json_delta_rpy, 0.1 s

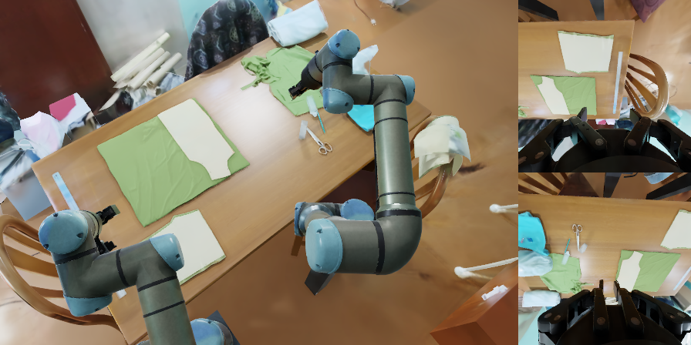R 401 -360 412, 43 5 -90, -3 100 4, 24. L 373 366 419, 49 -1 -87, 1 100 -1, 88. Camera -165 229 1276, 40 -31 -86, -61 -79 0

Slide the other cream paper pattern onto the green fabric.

{"right": {"position": {"x": -5.6, "y": 1.1, "z": -0.8}, "rotation": {"roll": -0.6, "pitch": -0.5, "yaw": 0.0}}}
